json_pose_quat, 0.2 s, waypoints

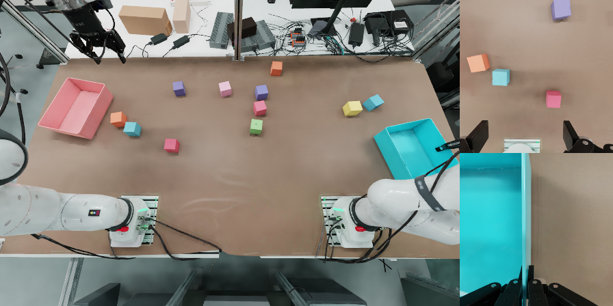R 294 -1007 80, 0 8 -100, 19 -98 -8, 5. L 511 463 440, -17 -1 -98, 1 -100 1, 88. Camera -9 32 938, 32 2 -95, 0 -100 -2
{"right": {"position": [0.294, -1.007, 0.080], "rotation": [0.040, -0.995, -0.095, -0.002], "gripper": 0.005}, "left": {"position": [0.511, 0.463, 0.440], "rotation": [0.006, 0.996, 0.005, -0.087], "gripper": 0.088}}

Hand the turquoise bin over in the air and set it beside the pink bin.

{"right": {"position": [0.290, -1.005, 0.136], "rotation": [0.046, -0.994, -0.097, 0.006], "gripper": 0.000}}
